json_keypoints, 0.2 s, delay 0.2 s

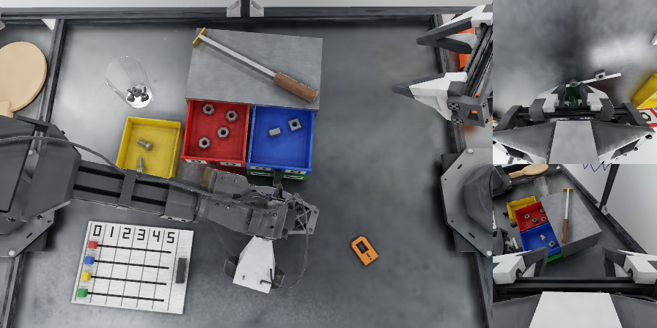R 141 -220 265, 40 68 -62, 87 -50 1, 76. L -5 -39 14, 26 -5 -96, 26 97 2, 31. Camera -127 -1 688, 29 1 -96, 0 -100 -1
{"right": {"points": [92.9, -302.1, 338.8, 99.0, -196.6, 264.4, 182.1, -244.2, 265.3]}, "left": {"points": [-36.7, -33.1, 129.2, 1.4, -14.4, 14.1, -12.0, -63.9, 13.0]}}

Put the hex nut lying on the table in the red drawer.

{"right": {"points": [92.9, -302.1, 338.6, 99.0, -196.6, 264.2, 182.1, -244.4, 265.1]}, "left": {"points": [-38.8, -31.7, 129.6, -5.2, -28.0, 14.0, -10.4, -47.3, 13.6]}}
